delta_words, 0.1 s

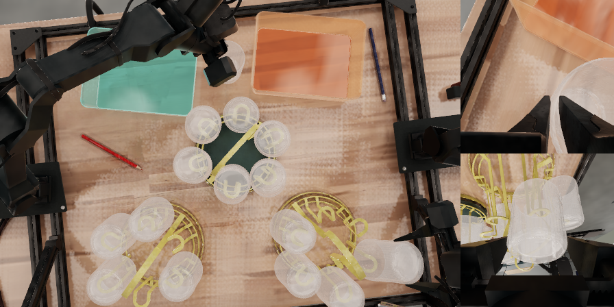R 313 573 -164, -69 69 -23, 17 -15 -97, 71. L -11 713 275, 49 85 21, 39 0 -92, 6. Camera 799, 1 100 4, 100 -1 0

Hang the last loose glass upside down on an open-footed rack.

R left 5 down 6 near 5 tipaway 1 tipright 2 close 14 L close 6
